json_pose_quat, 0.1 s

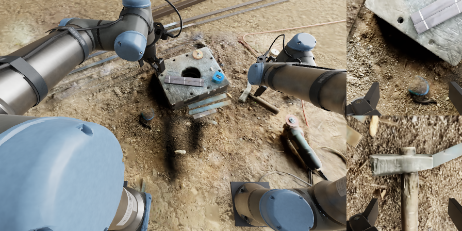R 522 -421 91, 0 0 -100, 78 -62 0, 88. L 534 128 228, 0 0 -100, -55 -84 0, 87. Camera 76 25 813, 38 0 -92, 1 -100 0
{"right": {"position": [0.522, -0.421, 0.091], "rotation": [0.001, 0.901, 0.434, -0.001], "gripper": 0.088}, "left": {"position": [0.534, 0.128, 0.228], "rotation": [0.000, 0.958, -0.286, 0.002], "gripper": 0.087}}

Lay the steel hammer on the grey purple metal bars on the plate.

{"right": {"position": [0.523, -0.422, 0.068], "rotation": [0.001, 0.901, 0.434, -0.003]}, "left": {"position": [0.520, 0.203, 0.236], "gripper": 0.088}}
